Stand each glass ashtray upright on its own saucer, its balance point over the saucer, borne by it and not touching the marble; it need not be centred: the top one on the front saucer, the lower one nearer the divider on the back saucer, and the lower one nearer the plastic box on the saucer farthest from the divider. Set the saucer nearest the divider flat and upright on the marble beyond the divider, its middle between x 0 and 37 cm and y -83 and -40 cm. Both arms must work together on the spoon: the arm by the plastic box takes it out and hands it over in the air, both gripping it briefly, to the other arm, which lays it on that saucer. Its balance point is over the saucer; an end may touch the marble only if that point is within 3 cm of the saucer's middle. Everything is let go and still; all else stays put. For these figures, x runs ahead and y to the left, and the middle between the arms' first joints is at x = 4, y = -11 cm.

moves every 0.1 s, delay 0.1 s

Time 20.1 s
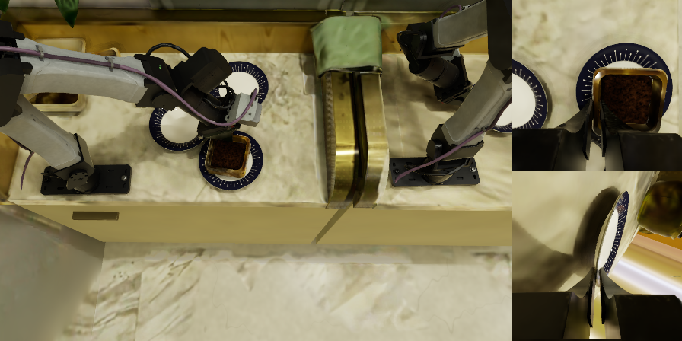C570 R626705367584554499554416501006 L480699341562578490483500401010

R498502500
R498502500
R499502500
R499502500
R499502500
R499502500
R499502500
R499502500
R499502500
R499502500
R499502500
R499502500
R499502500
R499503500500500501514 L500500499500500501525
R499504500 L500500499500500501525
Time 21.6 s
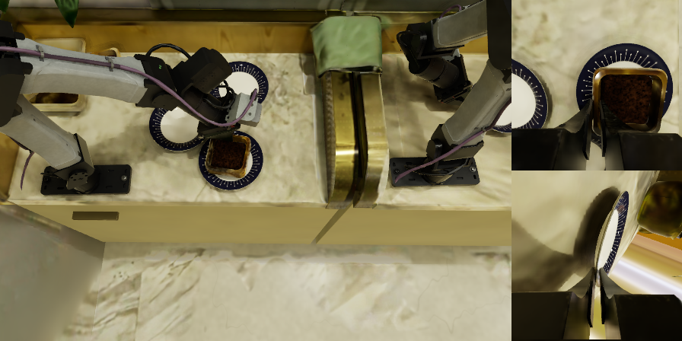C570 R626705367584554499554416501006 L480700341562578490483500401011

R499504500500500501510 L500499500500500501521
R501500499
R502498499499500498504
R503498498498500497505
